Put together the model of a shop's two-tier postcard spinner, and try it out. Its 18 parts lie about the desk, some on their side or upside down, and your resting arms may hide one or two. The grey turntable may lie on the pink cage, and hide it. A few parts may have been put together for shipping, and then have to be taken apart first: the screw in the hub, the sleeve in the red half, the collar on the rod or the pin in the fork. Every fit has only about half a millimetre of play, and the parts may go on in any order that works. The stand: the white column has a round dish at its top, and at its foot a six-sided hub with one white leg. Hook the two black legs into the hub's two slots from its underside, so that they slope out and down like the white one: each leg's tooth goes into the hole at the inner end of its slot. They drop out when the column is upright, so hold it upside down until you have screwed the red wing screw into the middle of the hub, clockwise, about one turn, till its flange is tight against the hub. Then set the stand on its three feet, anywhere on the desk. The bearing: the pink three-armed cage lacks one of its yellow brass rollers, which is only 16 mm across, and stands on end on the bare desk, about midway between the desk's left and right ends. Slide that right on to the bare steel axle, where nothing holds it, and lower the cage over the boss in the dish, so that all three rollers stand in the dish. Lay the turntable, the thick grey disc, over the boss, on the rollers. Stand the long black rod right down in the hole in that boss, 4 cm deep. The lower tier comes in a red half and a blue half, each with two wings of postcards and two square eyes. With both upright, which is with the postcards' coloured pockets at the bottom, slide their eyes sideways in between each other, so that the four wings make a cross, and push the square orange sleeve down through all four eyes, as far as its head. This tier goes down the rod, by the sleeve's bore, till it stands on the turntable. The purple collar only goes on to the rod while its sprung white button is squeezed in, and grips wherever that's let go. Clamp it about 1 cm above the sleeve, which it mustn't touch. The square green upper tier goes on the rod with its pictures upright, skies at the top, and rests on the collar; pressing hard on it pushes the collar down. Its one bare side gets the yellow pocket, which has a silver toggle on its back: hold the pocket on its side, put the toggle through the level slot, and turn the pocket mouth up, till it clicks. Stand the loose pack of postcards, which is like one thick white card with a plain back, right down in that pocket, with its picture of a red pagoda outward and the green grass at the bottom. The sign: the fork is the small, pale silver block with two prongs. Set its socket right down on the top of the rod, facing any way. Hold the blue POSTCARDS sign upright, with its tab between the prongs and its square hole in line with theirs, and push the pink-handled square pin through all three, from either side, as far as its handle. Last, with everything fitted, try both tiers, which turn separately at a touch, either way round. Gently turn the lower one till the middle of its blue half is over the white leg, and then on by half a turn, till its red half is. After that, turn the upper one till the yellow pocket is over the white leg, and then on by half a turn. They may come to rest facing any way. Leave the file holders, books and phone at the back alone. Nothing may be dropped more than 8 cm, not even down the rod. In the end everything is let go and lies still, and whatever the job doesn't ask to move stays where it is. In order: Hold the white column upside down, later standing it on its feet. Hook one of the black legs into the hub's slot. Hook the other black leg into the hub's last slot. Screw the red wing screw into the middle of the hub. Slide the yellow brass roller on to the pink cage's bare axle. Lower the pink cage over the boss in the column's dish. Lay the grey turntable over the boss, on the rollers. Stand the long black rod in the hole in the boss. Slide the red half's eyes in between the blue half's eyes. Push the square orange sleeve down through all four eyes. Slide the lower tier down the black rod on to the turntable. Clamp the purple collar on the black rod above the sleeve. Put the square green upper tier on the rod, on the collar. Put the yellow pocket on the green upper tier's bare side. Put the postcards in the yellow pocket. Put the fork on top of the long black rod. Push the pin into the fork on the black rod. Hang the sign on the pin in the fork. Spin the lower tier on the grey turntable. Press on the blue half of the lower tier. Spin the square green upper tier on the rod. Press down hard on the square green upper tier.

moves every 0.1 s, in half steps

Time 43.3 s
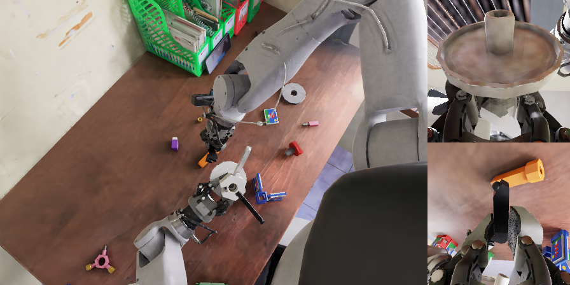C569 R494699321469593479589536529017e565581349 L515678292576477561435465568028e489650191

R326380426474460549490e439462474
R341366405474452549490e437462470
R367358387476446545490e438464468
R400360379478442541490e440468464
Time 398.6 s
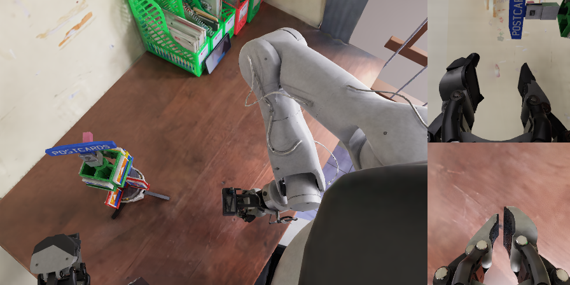C569 R512717277433574489497513599004e533616338 L444615255482493598497600507042e477583126

R287360565513514574500e528454530
R316378559513512563500e525458525
R308316581517516577500e533450527
R334304581518516576500e535454526
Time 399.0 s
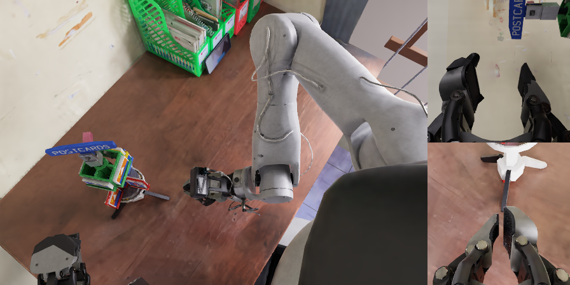C569 R475686290406533501502502600004e538609343 L444615255482493598497600507042e477583126

R392364557510512550500e524468516
R478468518502504511500
hold
hold
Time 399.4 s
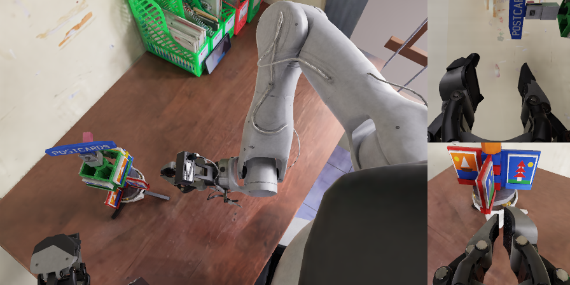C569 R467676294402520505505500600004e540606344 L444615255482493598497600507042e477583126

hold
R487502501
R477504500
R468504498
R470504497
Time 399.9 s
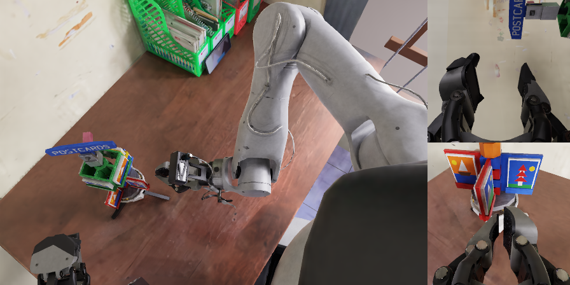C569 R463676294402520505505500600004e538606343 L444615255482493598497600507042e477583126

R473504498
R478506499
R480506498
R483506499
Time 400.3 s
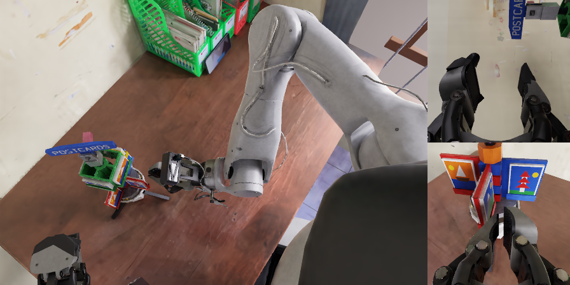C569 R458677294402520505505499600004e536606342 L444615255482493598497600507042e477583126

R485504498
R487504498
R493504493
R495502489
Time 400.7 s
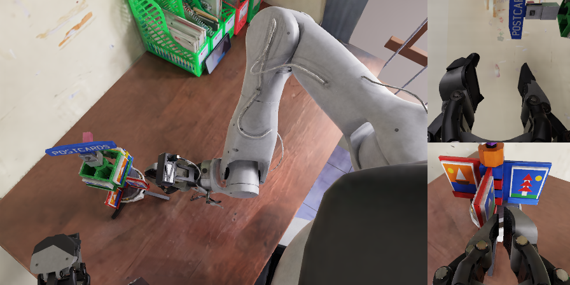C569 R456677294402520505505500600004e535606341 L444615255482493598497600507042e477583126

R497502488
R497500488
R498502492
R498502492
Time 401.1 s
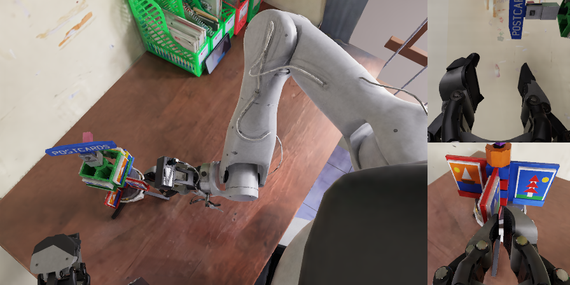C569 R456677292402520505505500600004e534607340 L444615255482493598497600507042e477583126

R498502492
R499500491
R499500491e490496492
R498502489e489496493
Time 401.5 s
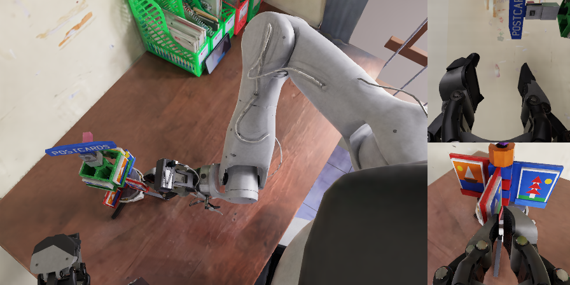C569 R456678290402520505506500600004e533607339 L444615255482493598497600507042e477583126

R497500488
R498500489
R498500489
R498502489
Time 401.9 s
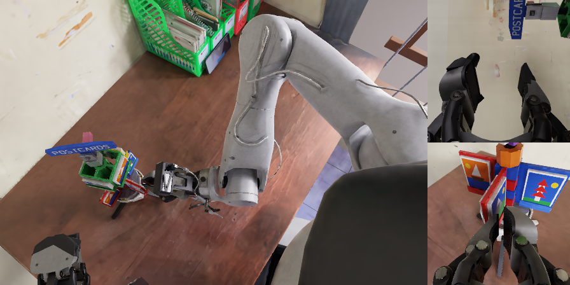C569 R455677289402520505505500600004e531608338 L444615255482493598497600507042e477583126

R498502492
R500502496
hold
hold
hold
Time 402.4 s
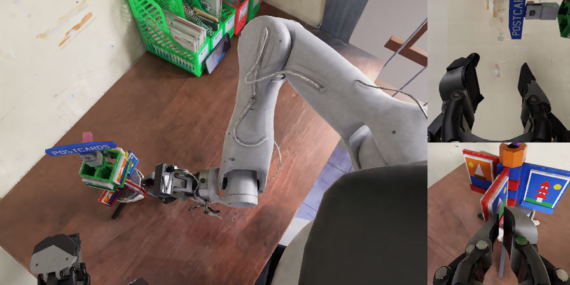C569 R455678288402520505505500600004e531608338 L444615255482493598497600507042e477583126

R495500489500498500500
R491500477
R489502471
R487502471
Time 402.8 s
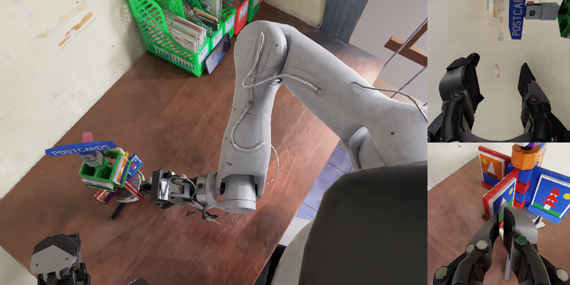C569 R454678284402520504504499600004e529609336 L444615255482493598497600507042e477583126

R483502473
R483500475
R479500478e477496479
R476502480e476492477
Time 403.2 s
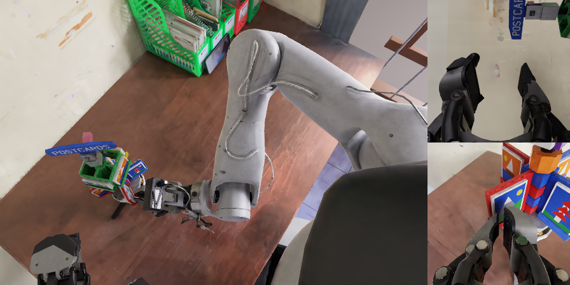C569 R450678280402521505505500600004e525611333 L444615255482493598497600507042e477583126

R474496481
R473496483
R473498486
R472498489
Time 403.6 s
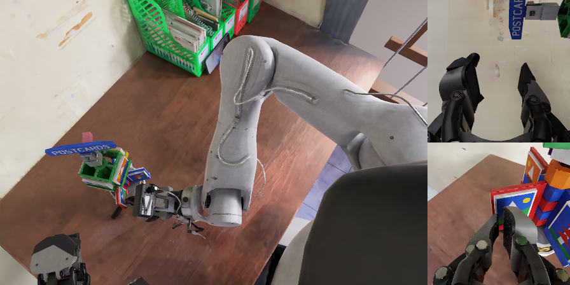C569 R445678277402520504504499600004e522610329 L444615255482493598497600507042e477583126

R471500492e480484479
R470498493e479480478
R469494496
R480496498
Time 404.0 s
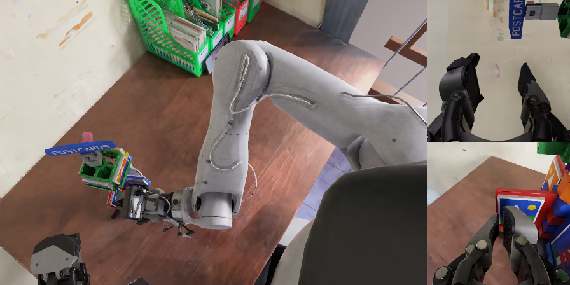C569 R440678276402520504504500600004e518608326 L444615255482493598497600507042e477583126

R502498499
R515496498
R521496499e500488500
R517498501e497486499
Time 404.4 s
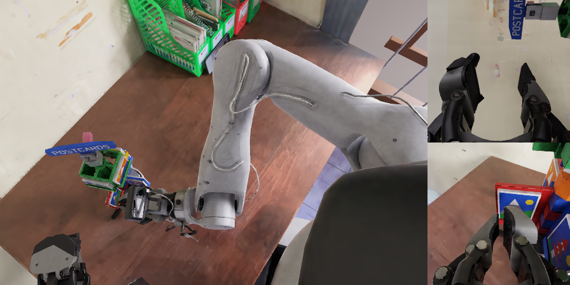C569 R442677276402520505505500600004e518608326 L444615255482493598497600507042e477583126

R515496498
R515496498
R514498501
R511498503
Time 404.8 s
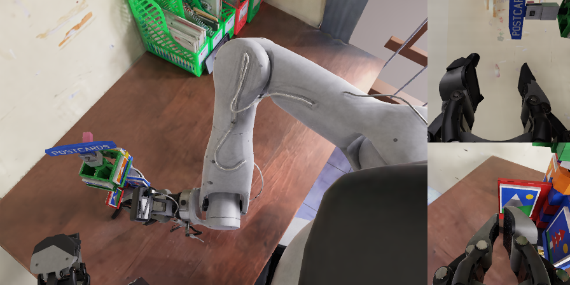C569 R445677275402520504504500600004e519607326 L444615255482493598497600507042e477583126

R510498501
R510498501
R510498501
R510500501
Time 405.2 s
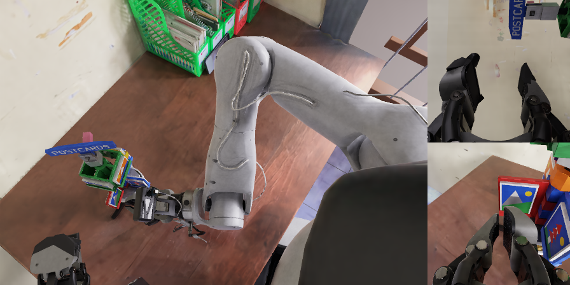C569 R447676275402520504504500600004e519607327 L444615255482493598497600507042e477583126

R510500501
R510500501e499490498
R510502501e499490498
R509498499
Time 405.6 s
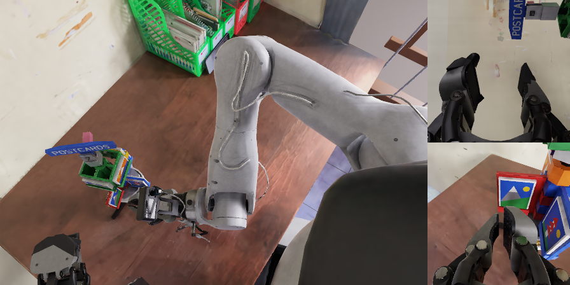C569 R448676275402520504504500600004e519606326 L444615255482493598497600507042e477583126

R509496499
R509498499
R508498502
R506500501
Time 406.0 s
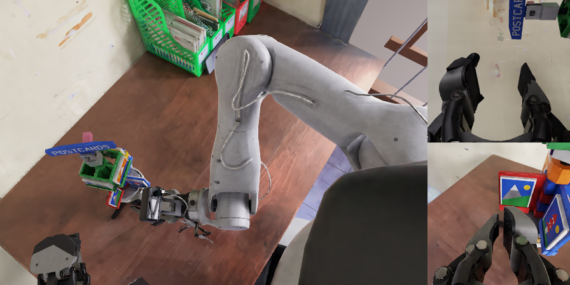C569 R450676275402520504504500600004e519607327 L444615255482493598497600507042e477583126

hold
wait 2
R501498494497498499500e502500503
R506492475488494503500e506512506
R507480451476492510500e511532510
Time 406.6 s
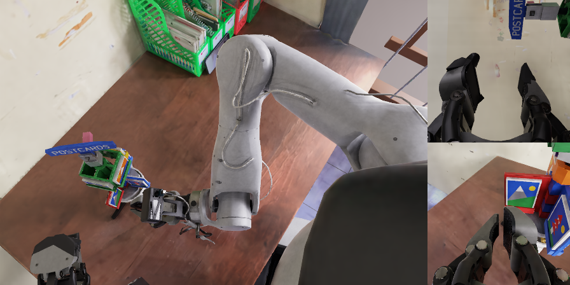C569 R450674271402518500501505600004e521608328 L444615255482493598497600507042e477583126

R513470433464490515500e517554513
R519458427456488520500e526566515
R525442433449488524500e534574517
R526430447447492528500e543580516
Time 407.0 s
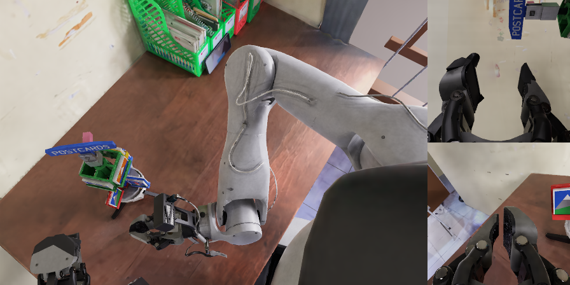C569 R454662257401498488488535593004e526621331 L444615255482493598497600507042e477583126

R528420466448496530500e551582514
R532418487449498531500e558578514
R536418509453500534500e561572512
R537422526460502534500e565564510
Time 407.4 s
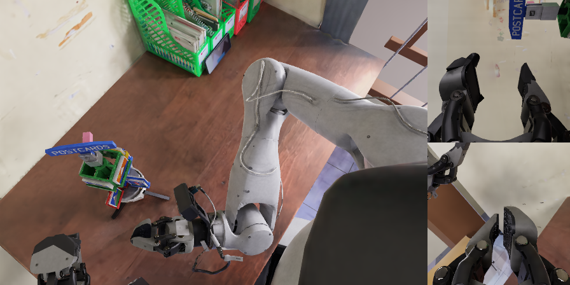C569 R461644255405469490473560576004e537635333 L444615255482493598497600507042e477583126

R538432535467504530500e564554508
R538444540473506528500e558546507
R534458536480506524500e549536503
R527472528486504516500e539524502
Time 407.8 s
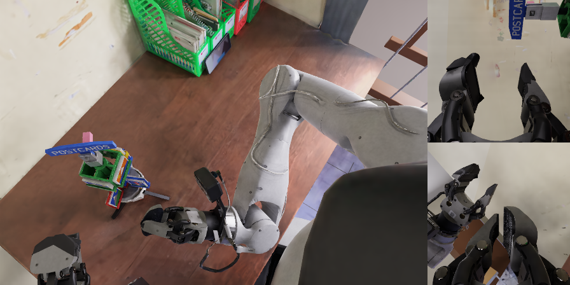C569 R469632261413450499462565566004e547643334 L444615255482493598497600507042e477583126

R516484518492502510500e524514501
R508494509e510506501
R500500504
hold
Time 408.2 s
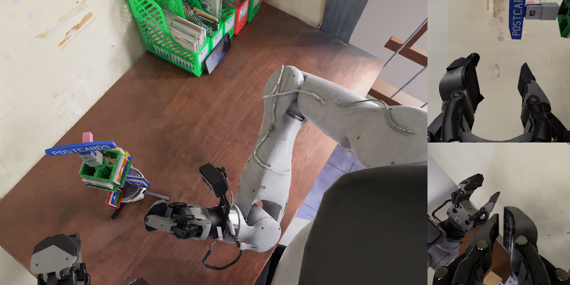C569 R470631263415448501460566564004e550645334 L444615255482493598497600507042e477583126

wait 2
R498502501502502499500e504502500
R495506503506502499500e518506503
R491516508514502496500e535512507
R487530517521504492500e553514510
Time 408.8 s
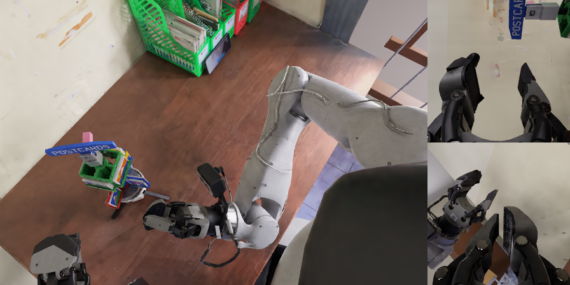C569 R469632263414449498461562569004e554646335 L444615255482493598497600507042e477583126

R483544527529508489500e566516511
R481560538536510485500e576514509
R482578551541512479500e583508513
R486594565545514474500e586500513
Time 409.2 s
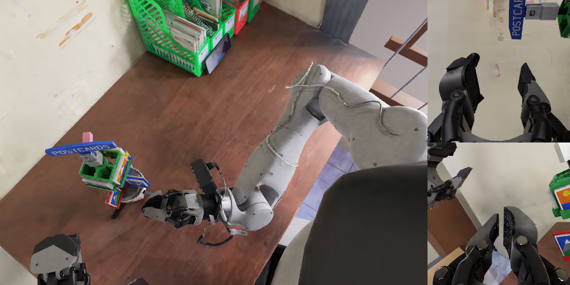C569 R465644270409460490471544585004e568648337 L444615255482493598497600507042e477583126

R491608576549516470500e585492511
R499614585550516467500e580486512
R507612592547516466500e572480510
R513602590544514468500e562478509
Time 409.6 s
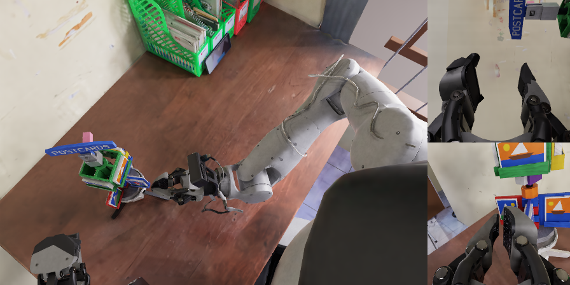C569 R465666285402485489487516598004e583646339 L444615255482493598497600507042e477583126

R516586584539512471500e549478507
R516566568530510479500e535482507
R513540544518506487500e521488504
R507518519507504493500e510494501
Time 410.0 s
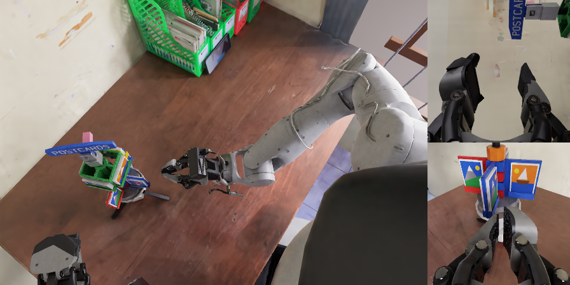C569 R467677296400499493493500600004e589642340 L444615255482493598497600507042e477583126

R501502506
hold
hold
hold
R487500498
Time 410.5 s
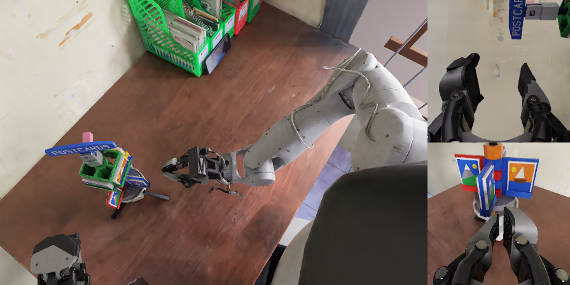C569 R467677296400500494494500600004e589643340 L444615255482493598497600507042e477583126

R476500496
R469496496
R467496497
R467496497
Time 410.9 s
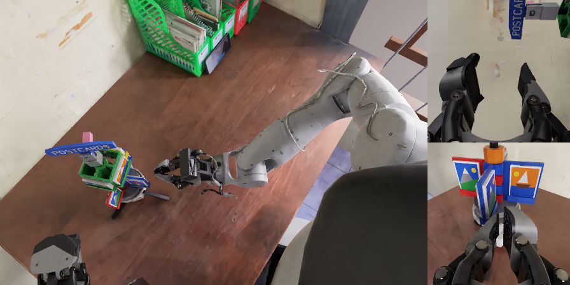C569 R461677296400500494494500600004e586645339 L444615255482493598497600507042e477583126

R467498497
R469496496499502503500
R479498496
R488500488
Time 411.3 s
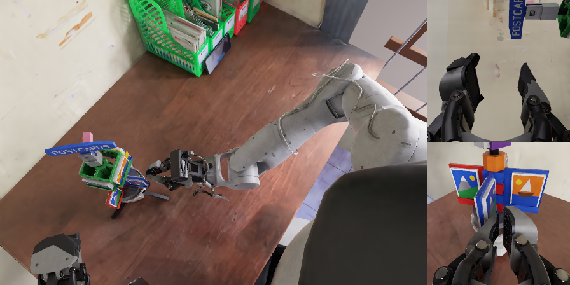C569 R457677295400499495495500600004e583649337 L444615255482493598497600507042e477583126

R494500483
R496500474500504500500
R497498472500508500500
R497498464497508499500
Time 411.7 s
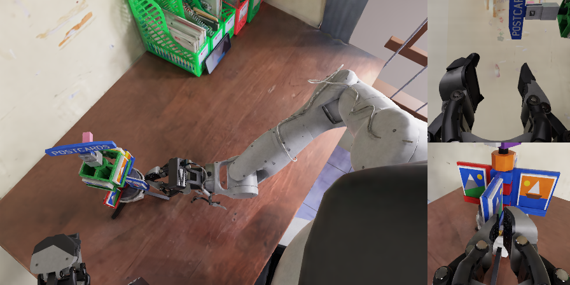C569 R456677291400500499499499600004e581652334 L444615255482493598497600507042e477583126

R492498465497508499500
R491498466498508501500
R490498469498508501500
R485500472498508501500
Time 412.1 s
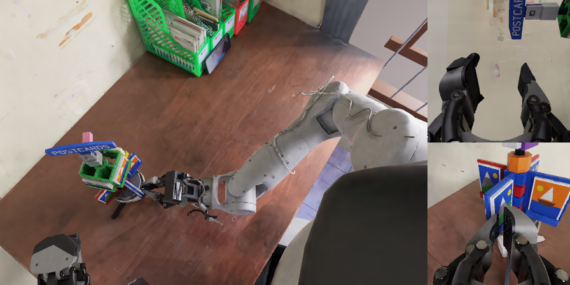C569 R454677285400499506506500600004e578657329 L444615255482493598497600507042e477583126

R482500471498508501500
R482498474500510500500
R478498476500510500500e486532455
R476498477498508501500e489534451
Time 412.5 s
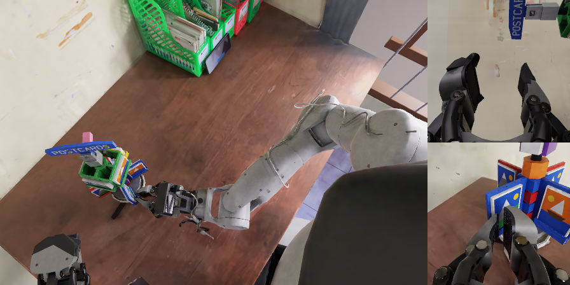C569 R450677280401499512512499599004e573662322 L444615255482493598497600507042e477583126

R479502480497510499500
R476504484499510498500
R472500485498510501500
R470498486498510501500e487526445
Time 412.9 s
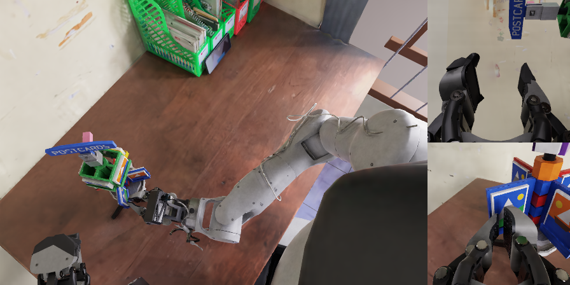C569 R446677278402499519519499598004e569666315 L444615255482493598497600507042e477583126

R471498487500510500500e492528441
R472502493497512499500
R474504495497510499500
R470500497500508500500
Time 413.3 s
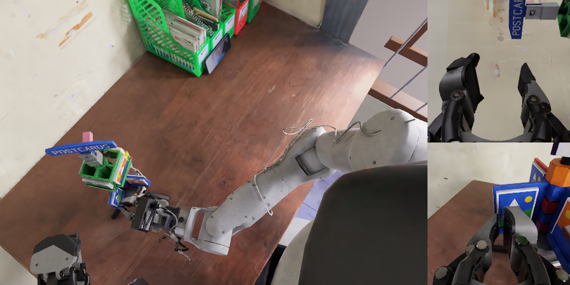C569 R441678276403500526526500597004e566670305 L444615255482493598497600507042e477583126

R467496504500510500500e487516445
R468496505500510500500e493516436
R474504507497512499500
R475506508497512499500
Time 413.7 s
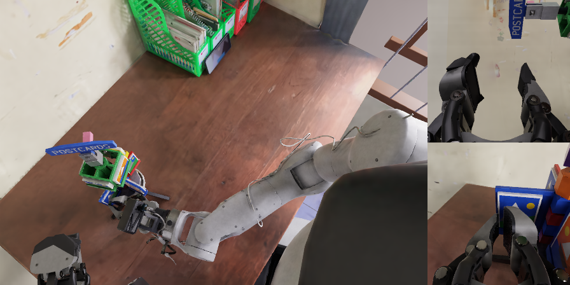C569 R435678277405500533533500595004e564672296 L444615255482493598497600507042e477583126

R473500510498510501500
R481494507500506500500e497506457
R500496500e519510458
R518506498
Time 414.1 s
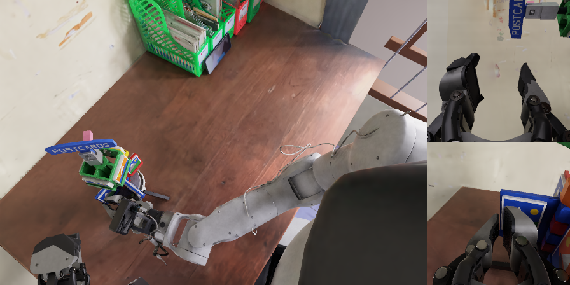C569 R433677278407499536536499593004e563673290 L444615255482493598497600507042e477583126

R520506495
R517502494
R515502493e528506466
R515502493e530506458
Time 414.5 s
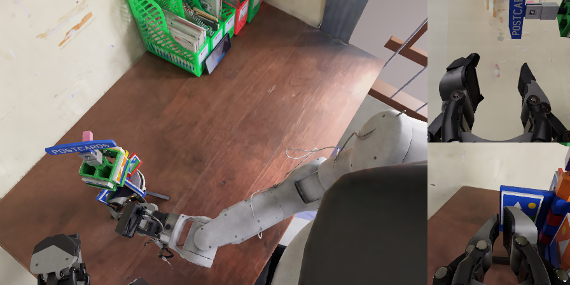C569 R436677276406499535535499594004e567674287 L444615255482493598497600507042e477583126

R517508497
R512504497
R510502496
R510500496e520502471
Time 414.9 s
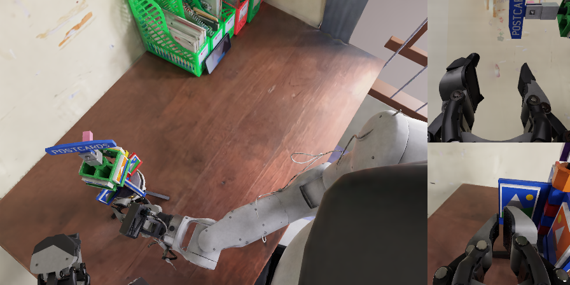C569 R438677276407499536536499593004e570674283 L444615255482493598497600507042e477583126

R510500496e523502465
R511506498
R511504498
R510500496
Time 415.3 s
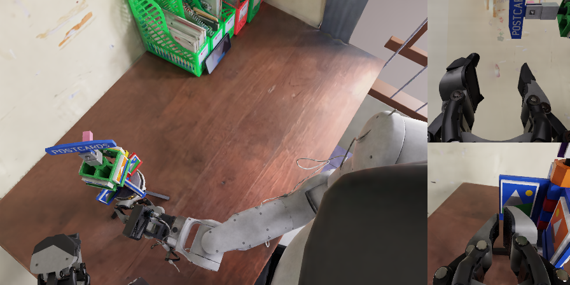C569 R439677275407500536536500593004e573674279 L444615255482493598497600507042e477583126

R510500496e515500479
R510502496e518498475
R511504498
R508500498
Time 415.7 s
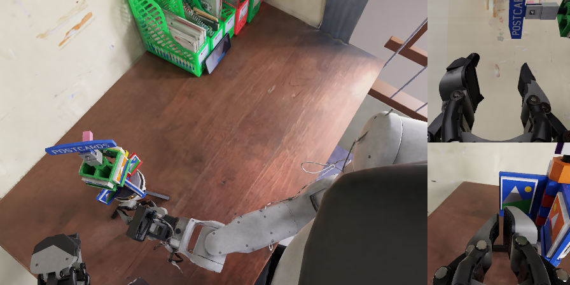C569 R441677274407500536536499593004e576674276 L444615255482493598497600507042e477583126

R508498498
R506500499
Re506498487
Re504498488
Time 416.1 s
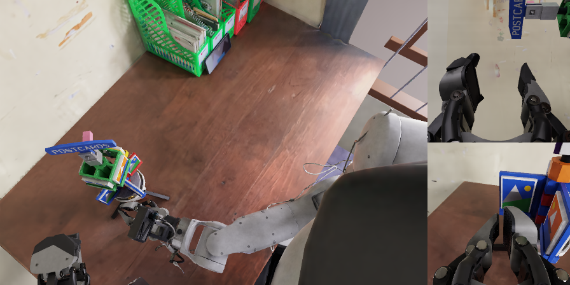C569 R442677274407500536536499593004e577674276 L444615255482493598497600507042e477583126

hold
hold
hold
R500464500
R500430500
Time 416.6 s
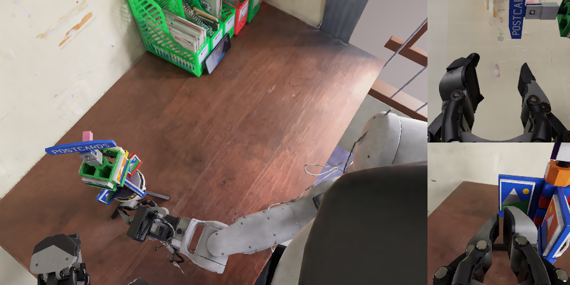C569 R442674274407501536536499593004e577674275 L444615255482493598497600507042e477583126

R499406498
R499406498
R499440498
R497476499e499500491
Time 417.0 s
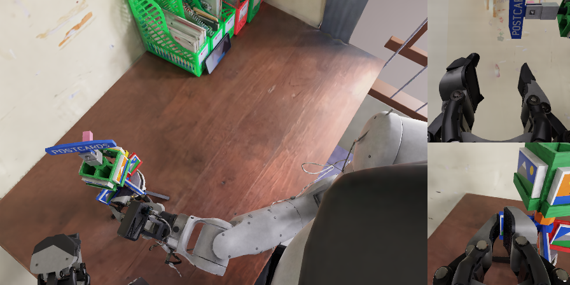C569 R442660274407500536536500593004e576674276 L444615255482493598497600507042e477583126

Re503500489
hold
R501498497501498502500e502500503
R499486491501494506500e500502519
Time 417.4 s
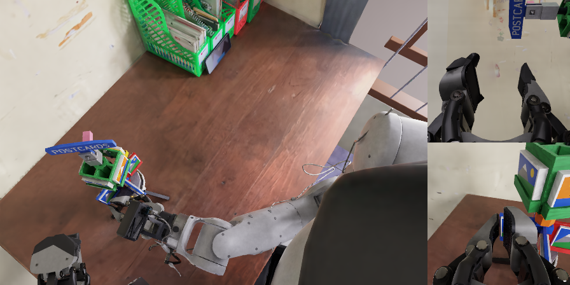C569 R442659274406499535535500594004e576674276 L444615255482493598497600507042e477583126

R498472482502488511500e495502541
R500456477503482517500e489502563
R503448470505476520500e487498583
R509450469507472519500e487492597
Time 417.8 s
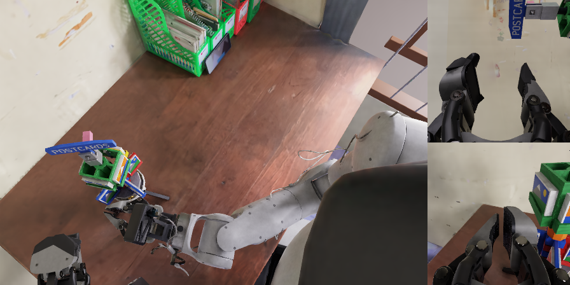C569 R443652268403488522522503598004e574674289 L444615255482493598497600507042e477583126

R515454467509470518500e485482610
R523464472509468515500e484470620
R531476481509468511500e488458625
R536488494509472506500e493444626
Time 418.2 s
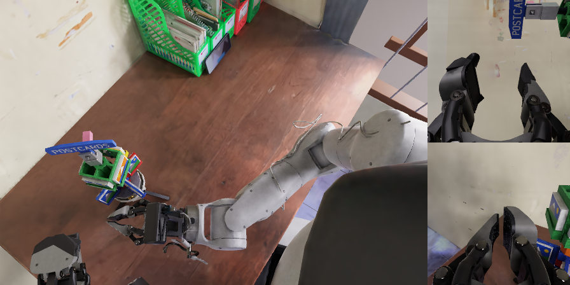C569 R448646263402479500500501600004e572667312 L444615255482493598497600507042e477583126

R540502511509476499500e497432624
R540514527509480495500e504420617
R541520548506486491500e512412608
R539524563507492489500e520408593
